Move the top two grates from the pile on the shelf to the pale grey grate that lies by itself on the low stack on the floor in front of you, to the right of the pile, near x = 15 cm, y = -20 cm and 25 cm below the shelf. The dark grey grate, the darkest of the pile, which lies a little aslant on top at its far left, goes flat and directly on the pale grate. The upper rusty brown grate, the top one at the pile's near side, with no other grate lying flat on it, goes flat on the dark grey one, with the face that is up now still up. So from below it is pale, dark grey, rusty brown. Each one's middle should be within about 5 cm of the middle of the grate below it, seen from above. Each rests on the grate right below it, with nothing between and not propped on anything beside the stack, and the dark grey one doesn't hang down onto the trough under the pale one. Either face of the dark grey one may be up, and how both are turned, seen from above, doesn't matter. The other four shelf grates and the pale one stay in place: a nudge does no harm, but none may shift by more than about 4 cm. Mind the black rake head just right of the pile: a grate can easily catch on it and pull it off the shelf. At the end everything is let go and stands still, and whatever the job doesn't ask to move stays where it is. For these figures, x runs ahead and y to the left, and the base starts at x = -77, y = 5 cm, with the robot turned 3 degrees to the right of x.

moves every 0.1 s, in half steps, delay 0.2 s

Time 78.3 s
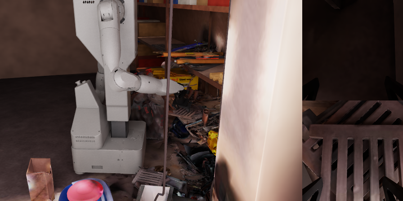C520 R556685701526585545585502448082e453609622 L411768819549587498496500400089e403614802 E482571

R496516500 L490504495
R496516500 L495504498
R496516500 L499504496e490498502
R496514500 L500504496e491498503
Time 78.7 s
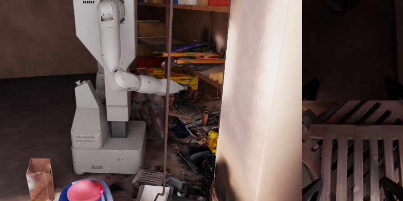C520 R556685701526585545585502448082e453609622 L410768819548588498495500400089e403614802 E482571

R495516498 L501504497e490498502
R496516500 L506504500e492500501
R496516500 L505504502e490498502
R496516500 L502504499e490498502
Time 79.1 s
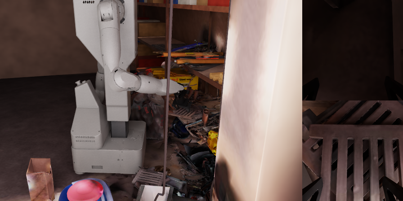C520 R556685701526585545585502448082e453609622 L410768818548588498496500400089e403614802 E482571

R496514500 L504502499e488498502
R496516500 L504502500e488498502
R496516500
R496514500 L494504496e489498500
